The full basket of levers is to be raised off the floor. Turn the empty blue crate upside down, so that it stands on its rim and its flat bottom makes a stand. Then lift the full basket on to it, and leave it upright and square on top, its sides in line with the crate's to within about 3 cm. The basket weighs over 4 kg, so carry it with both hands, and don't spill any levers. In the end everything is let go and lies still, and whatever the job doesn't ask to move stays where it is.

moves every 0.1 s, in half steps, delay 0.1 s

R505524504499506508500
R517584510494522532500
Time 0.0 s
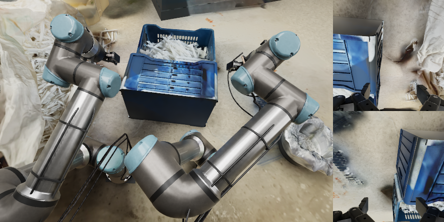C560 R585653387503587548400499507088 L437652396504588547400501508088

R531668514488546567500
R536748515483574605500
R530716510486566591500
R518748501482584613500
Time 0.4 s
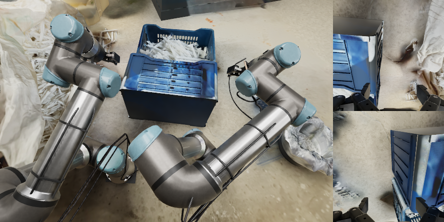C560 R588670388490589545405477523088 L437652396504588547400501508088

R500756490480598627500
R494702489485580604500
R482696486484588612500
R472666486485582606500
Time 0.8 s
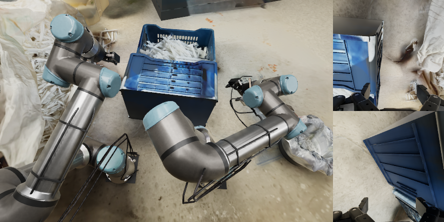C560 R590696388468583546434445552088 L437652396504588547400501508088

R472634489488572591500
R477592492492552566500
R485554496496532541500
R492528499497518522500
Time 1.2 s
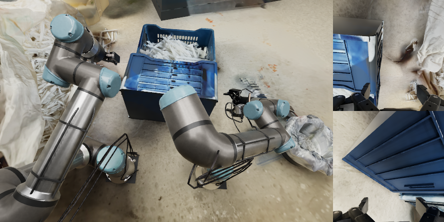C560 R587715386453569555480431570088 L437652396504588547400501508088

R497512500498508511500
R498506501499504506500
hold
hold
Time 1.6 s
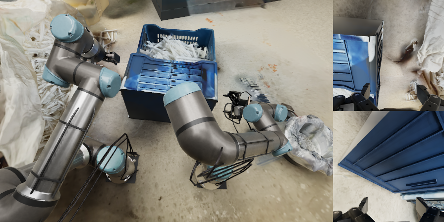C560 R586718386451565558492431571088 L437652396504588547400501508088

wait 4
L502506503498496497500
L507522510496488488500
L514546522489476476500
L519576536484460459500
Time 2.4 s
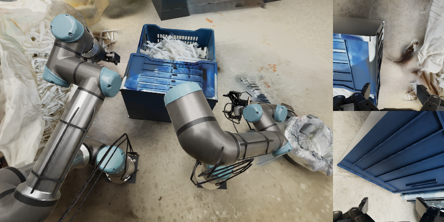C560 R586718386451565558492430571088 L438652396505588546400502507088

L520604547477442442500
L519630556469426428500
L513646560463414418500
L504656559458404407500
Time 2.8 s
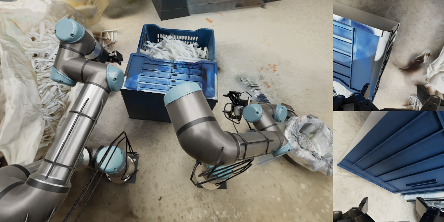C560 R586718386451565558492430571088 L440664401515590540404523484088

L492658553456398401500
L479654546453396398500
L468642534453398398500
L461628522453404400500
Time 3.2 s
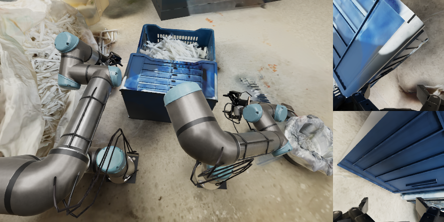C560 R586718386451565558492431571088 L440683408535587535435550443088

L457608510456412408500
L457588500460424417500
L461566494467438430500
L470546493476454448500
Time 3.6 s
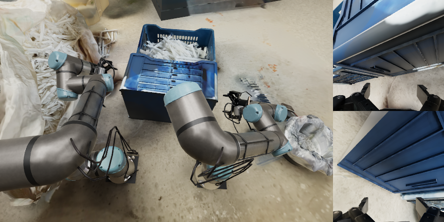C560 R586718386451565558492431571088 L436696410553577536478553419088

L479528496485472466500
L488516497491484482500
L493508498496492491500
L497504500498496494500
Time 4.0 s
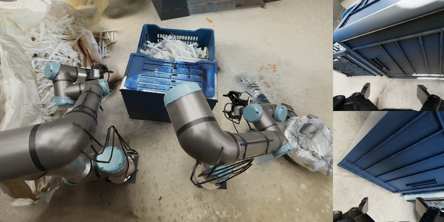C560 R586718386451565558492431571088 L433701410561569539504547412088

hold
hold
hold
hold
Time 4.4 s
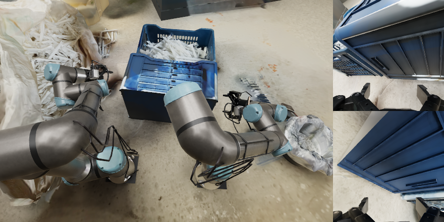C560 R586718386451565558492431571088 L432702410562568540506546412088

hold
hold
hold
R493500500500500500460 L509508498501500502460
R484500499500500500460 L518516497501500502460
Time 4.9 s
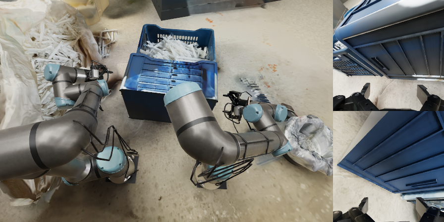C560 R586718386451565558492431571088 L432702410562568540506546412088

R477500500500500500460 L526522495501500502460
R476500501 L528522497
R474498502500500500460 L530524497500500500460
R474498502499500498460 L532528496500500500460
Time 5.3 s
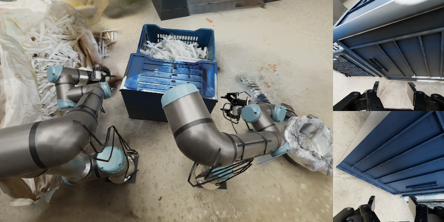C560 R584718386451565558492431571059 L435704409562568540506547412052

R471498502499500498460 L534530495498500501460
R474500502499500498460 L531528494498500501460
R474500502500500500460 L531526494498500501467
R477500502500500500467 L529524496500500500482
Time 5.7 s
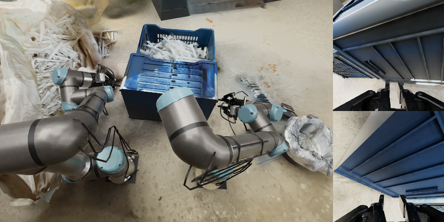C560 R581718386451565558492431572033 L438707409562568540506547412018

R478500501500500500481 L528524497500500500492
R478500501502500499490 L526522498500500500493
R480500500502500499494 L523520498
R484500502 L519516498
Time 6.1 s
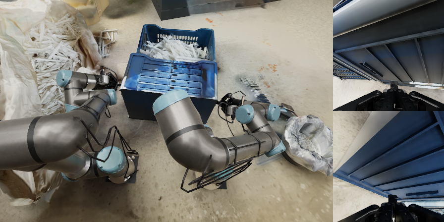C560 R578718387451565558492431572001 L442710408562568540506546412000

R486498501 L518516497
R486498501 L516514498
R487498500 L516514498
R488500501 L516514498
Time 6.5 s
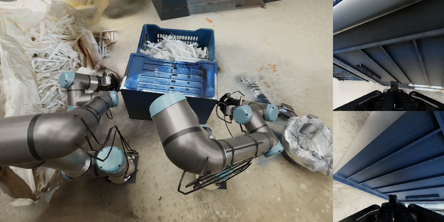C560 R576718387451565558492430571000 L444712408562568540506546412000

R488500501 L514512499
R488500501 L513512498
R490500500 L512510499
R490500500 L512510499
